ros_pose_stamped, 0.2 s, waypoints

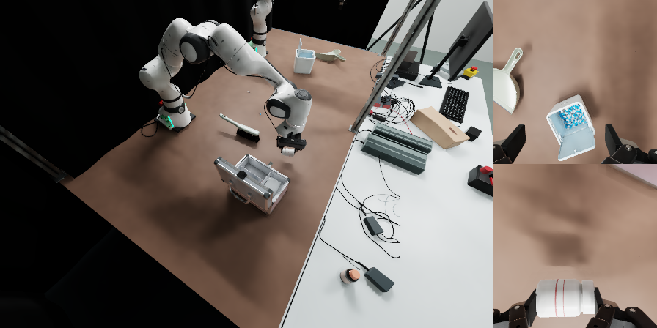R 711 -449 68, 0 1 -100, -94 -34 0, 64. L 589 499 461, 1 3 -100, -1 -100 -3, 90. Camera 860 -1142 870, -30 51 -81, 86 51 1
right_pose: {position: {x: 0.7114, y: -0.4489, z: 0.0679}, orientation: {x: -0.820, y: 0.572, z: 0.000, w: 0.003}}
right_gripper: {position: 0.0637}
left_pose: {position: {x: 0.5888, y: 0.4992, z: 0.4607}, orientation: {x: -1.000, y: 0.005, z: -0.004, w: 0.015}}
left_gripper: {position: 0.0900}

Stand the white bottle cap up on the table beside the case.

right_pose: {position: {x: 0.7157, y: -0.4417, z: 0.0494}, orientation: {x: -0.823, y: 0.568, z: 0.002, w: 0.002}}
right_gripper: {position: 0.0234}
